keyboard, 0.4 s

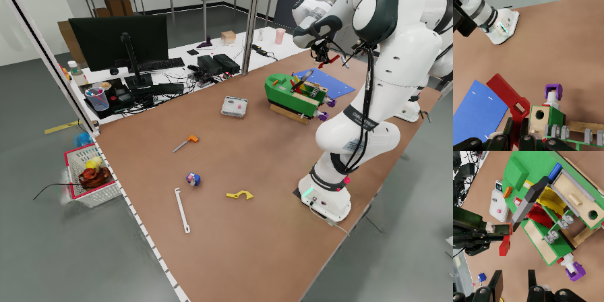R 687 343 1056, -71 70 -9, 69 71 10, 30. L 568 413 1067, 71 70 11, -36 49 -79, 10. Camera 752, 5 74 67, 100 -7 0

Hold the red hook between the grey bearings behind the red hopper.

R> f1 x1 L> d15 x10
